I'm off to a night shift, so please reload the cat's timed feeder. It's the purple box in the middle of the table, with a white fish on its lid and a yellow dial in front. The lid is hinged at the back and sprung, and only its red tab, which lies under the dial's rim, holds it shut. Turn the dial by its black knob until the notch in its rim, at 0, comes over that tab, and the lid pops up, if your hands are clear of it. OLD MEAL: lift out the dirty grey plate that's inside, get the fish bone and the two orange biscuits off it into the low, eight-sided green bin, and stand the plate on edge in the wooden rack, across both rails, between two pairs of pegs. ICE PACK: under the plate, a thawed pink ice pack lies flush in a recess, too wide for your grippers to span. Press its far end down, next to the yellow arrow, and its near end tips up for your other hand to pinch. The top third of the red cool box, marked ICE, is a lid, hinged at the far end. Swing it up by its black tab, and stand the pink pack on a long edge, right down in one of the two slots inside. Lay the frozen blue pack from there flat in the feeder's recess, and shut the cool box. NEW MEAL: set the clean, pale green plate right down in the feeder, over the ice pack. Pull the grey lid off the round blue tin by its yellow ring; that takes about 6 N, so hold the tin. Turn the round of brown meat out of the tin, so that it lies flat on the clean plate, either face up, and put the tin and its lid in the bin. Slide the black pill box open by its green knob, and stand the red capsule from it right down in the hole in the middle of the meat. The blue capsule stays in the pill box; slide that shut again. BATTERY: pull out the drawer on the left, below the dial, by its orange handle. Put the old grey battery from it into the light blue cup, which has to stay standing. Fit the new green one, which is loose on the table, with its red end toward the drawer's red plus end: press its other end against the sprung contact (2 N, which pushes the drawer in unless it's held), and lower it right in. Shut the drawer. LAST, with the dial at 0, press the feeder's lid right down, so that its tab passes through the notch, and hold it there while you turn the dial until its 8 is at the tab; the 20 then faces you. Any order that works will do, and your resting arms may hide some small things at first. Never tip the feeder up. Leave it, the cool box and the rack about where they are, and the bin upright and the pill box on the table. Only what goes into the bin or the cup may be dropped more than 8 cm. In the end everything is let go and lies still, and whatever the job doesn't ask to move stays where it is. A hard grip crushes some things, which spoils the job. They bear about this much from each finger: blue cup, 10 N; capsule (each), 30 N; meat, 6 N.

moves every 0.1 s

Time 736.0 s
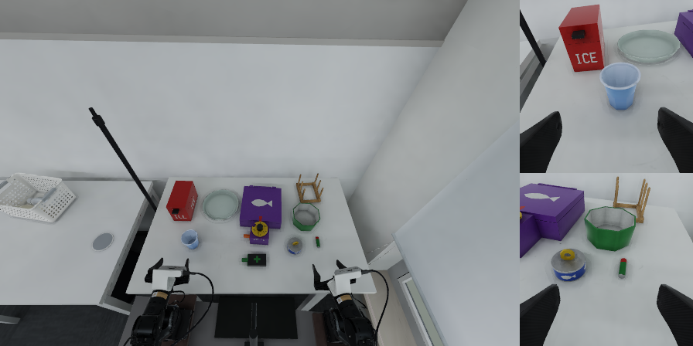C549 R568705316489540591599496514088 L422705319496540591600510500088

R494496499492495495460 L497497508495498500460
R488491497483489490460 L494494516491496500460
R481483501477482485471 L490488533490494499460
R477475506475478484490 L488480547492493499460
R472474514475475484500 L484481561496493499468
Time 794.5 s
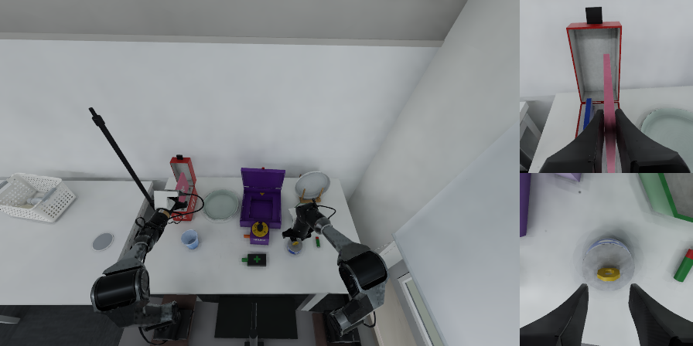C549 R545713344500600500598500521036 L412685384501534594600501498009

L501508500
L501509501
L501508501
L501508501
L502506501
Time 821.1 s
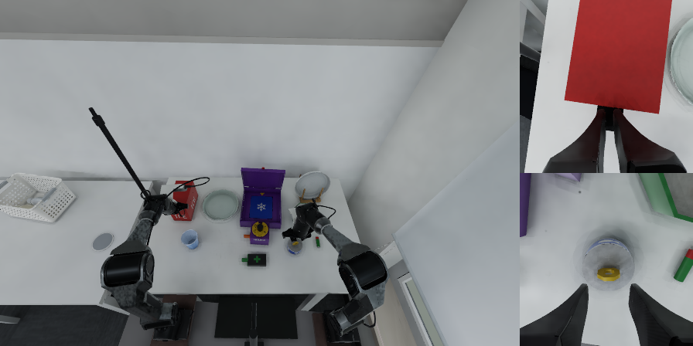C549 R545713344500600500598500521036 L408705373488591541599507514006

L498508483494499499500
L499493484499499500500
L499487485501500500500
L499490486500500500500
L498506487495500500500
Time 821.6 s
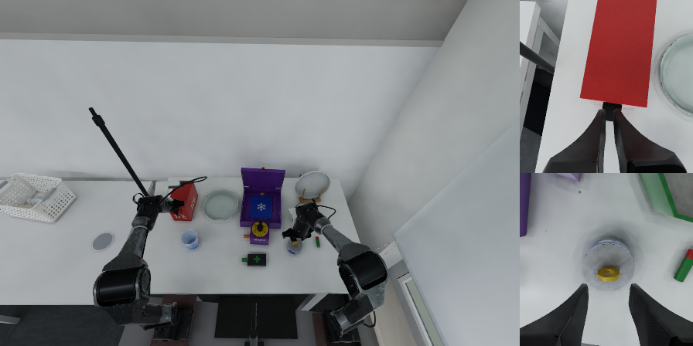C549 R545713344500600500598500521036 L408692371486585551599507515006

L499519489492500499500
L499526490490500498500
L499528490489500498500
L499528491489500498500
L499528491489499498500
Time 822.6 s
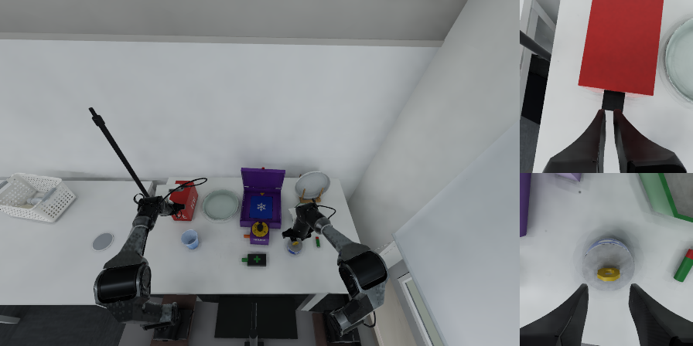C549 R545713344500600500598500521036 L407698369487589544599507515006

hold
hold
hold
L510495507502511505512
L519492513503522509512
L530489519505533514505
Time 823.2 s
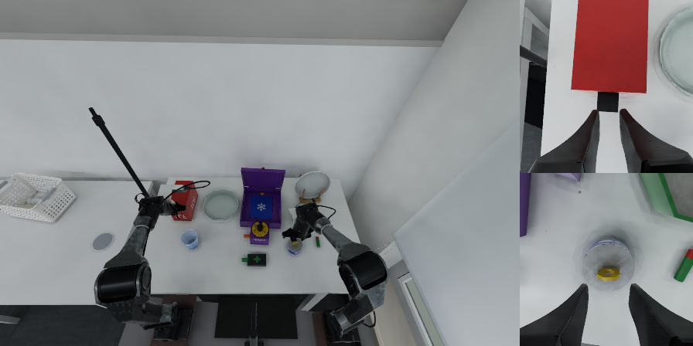C549 R545713344500600500598500521036 L410697370489588546599512501017

L538486524507538517500
L542490523507541519500
L542495521506541520500
L541506516503541520500
L540514512500541520500
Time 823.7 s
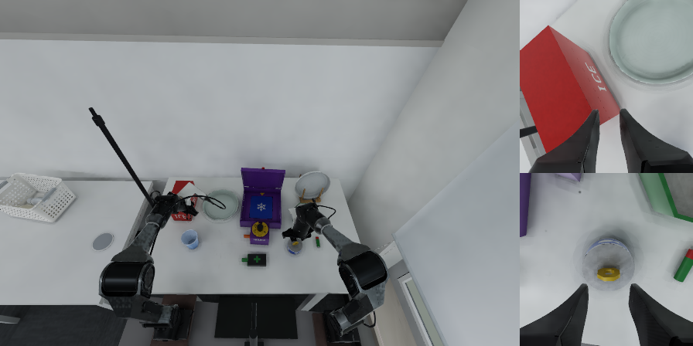C549 R545713344500600500598500521036 L426698376497585552578535447017

L538522507498541520500
L536527503497541520500
L535530500497541519500
L535533497497540519500
L533534494497540518500
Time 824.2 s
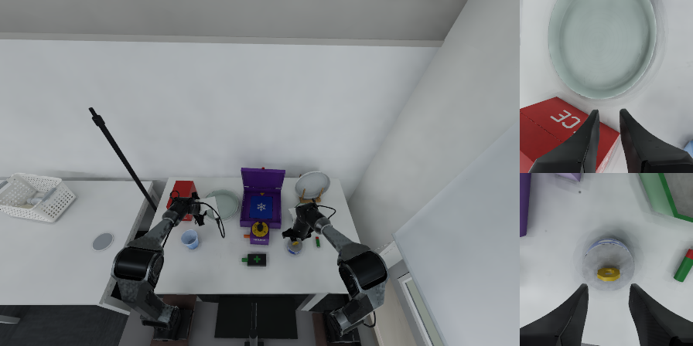C549 R545713344500600500598500521036 L440711376503589546523544413017

L532534492497539517500
L524528492497533514500
L520522492498526510500
L512512495499515505500
L507504497500507502500
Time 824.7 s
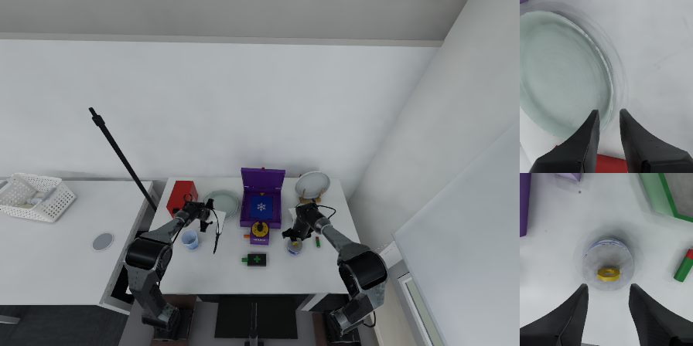C549 R545713344500600500598500521036 L447721374506592540482540410017

L504500498
L504498498
L504498498
L504498498
L503498498
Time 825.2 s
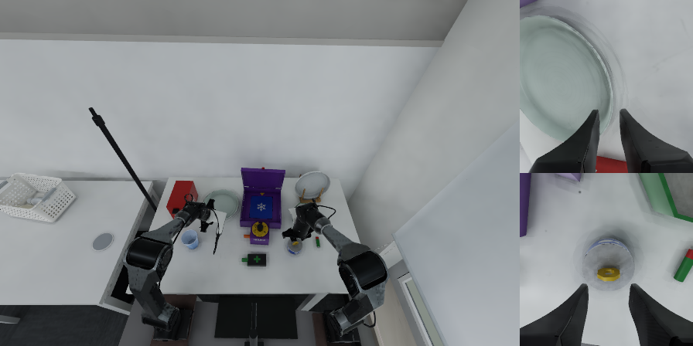C549 R545713344500600500598500521036 L448722374506592540479540411017

L501499498
L501498499
L500497500
L501497500
hold
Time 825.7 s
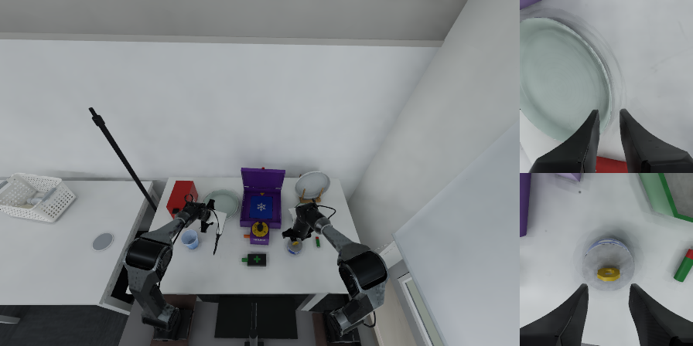C549 R545713344500600500598500521036 L448721373507591540480540411017

hold
hold
hold
L501510502
L503519505
L503524507
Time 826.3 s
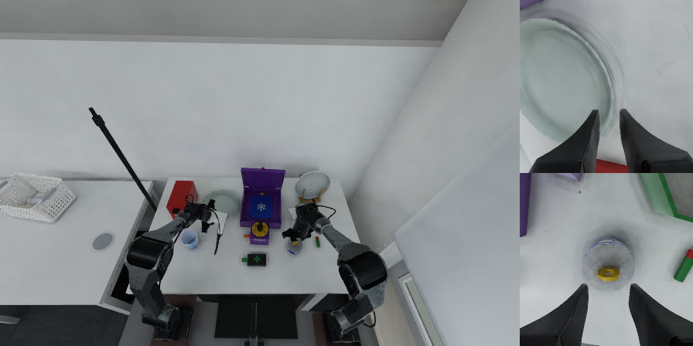C549 R545713344500600500598500521036 L449724374507591541480541411017

L503527507
L502524507
L502522507
L501515505
L500508503
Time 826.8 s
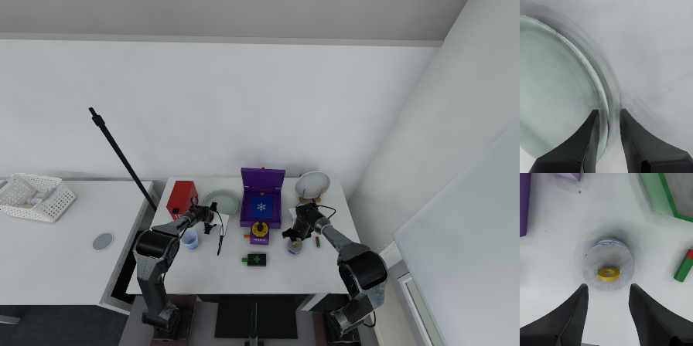C549 R545713344500600500598500521036 L450731376507591540481540410017

L500503502
L500502501
L500502501
L500502501
L500502501
hold
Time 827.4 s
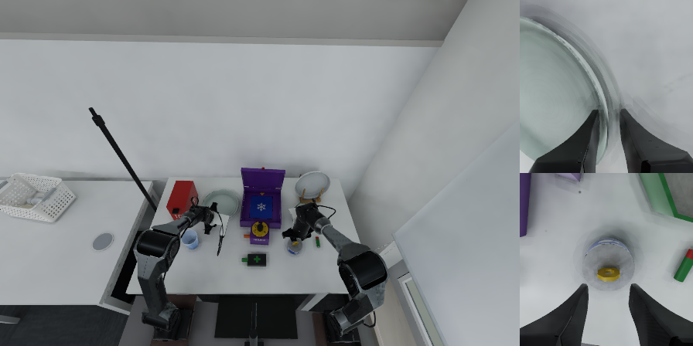C549 R545713344500600500598500521036 L450732376507591540480540411017

hold
hold
hold
hold
L500499501500500500482
L500499501500499500482
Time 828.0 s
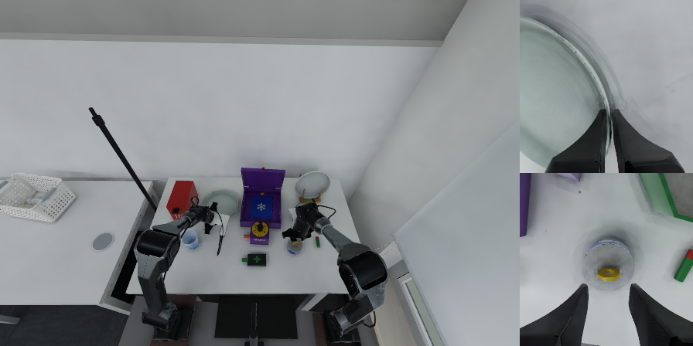C549 R545713344500600500598500521036 L450732377507591540480541411004

hold
hold
hold
hold
hold
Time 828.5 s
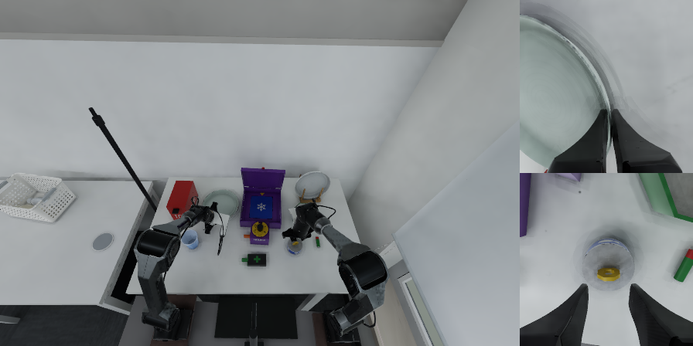C549 R545713344500600500598500521036 L450732377507591540481541411003

hold
hold
hold
L500488500
L500476502501500500498
L500468502
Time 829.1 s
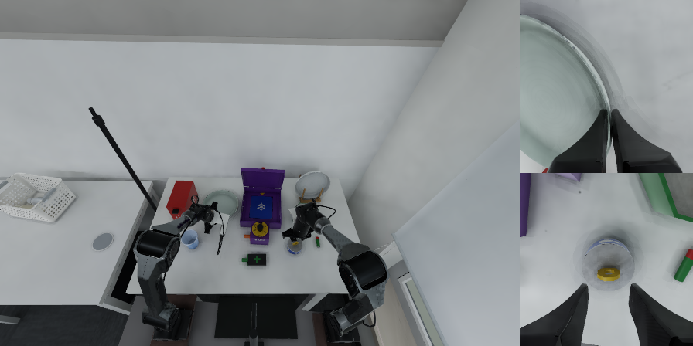C549 R545713344500600500598500521036 L450730376506592538481538410003

L501462504504500499498
L501470505504500499498
L500481505504500499498
L500489504503500499498
L500491503
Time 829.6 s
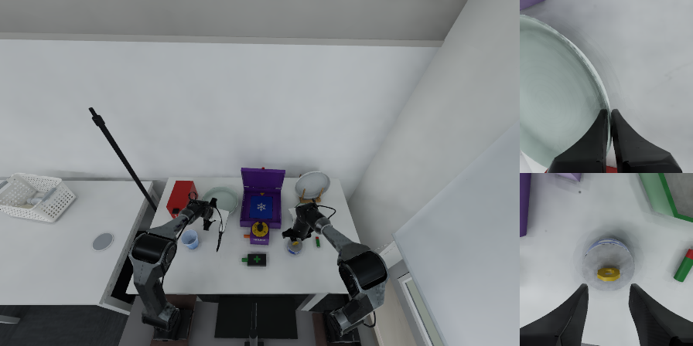C549 R545713344500600500598500521036 L450724377506592539480539410003

L500491504
L500491504
L500492503
L500494503
L501496502
